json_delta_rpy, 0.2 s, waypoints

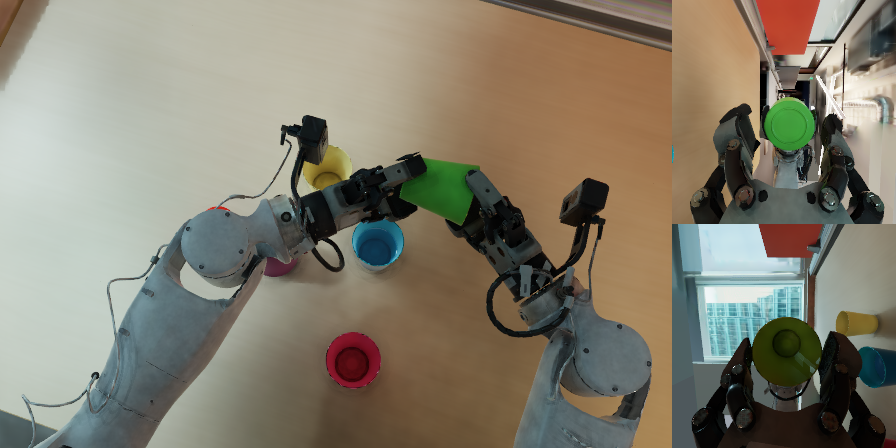R 518 -45 235, 64 77 0, 0 0 -100, 81. L 513 19 234, 65 -76 0, 1 0 100, 77. Camera 222 25 939, 28 9 -96, 30 -95 0

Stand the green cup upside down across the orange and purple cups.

{"right": {"position": {"x": 0.1, "y": -0.2, "z": 0.0}, "rotation": {"roll": 0.1, "pitch": 0.0, "yaw": 0.0}, "grip": 0.34}, "left": {"position": {"x": 1.0, "y": -0.5, "z": 1.3}, "rotation": {"roll": 0.1, "pitch": -0.1, "yaw": 0.0}, "grip": 0.62}}
